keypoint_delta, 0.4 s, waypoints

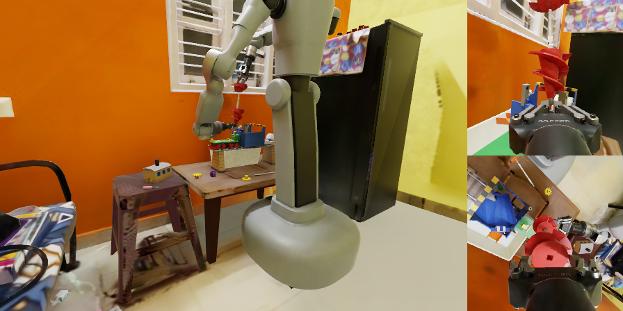R 37 -95 1443, -34 91 -25, -28 -35 -89, 70. L 12 151 1360, 56 3 83, 82 -10 -56, 10. Camera 450, 0 25 97, 100 -1 0

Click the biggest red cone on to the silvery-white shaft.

R501524493489486464510514537 L500500500492501505508499495
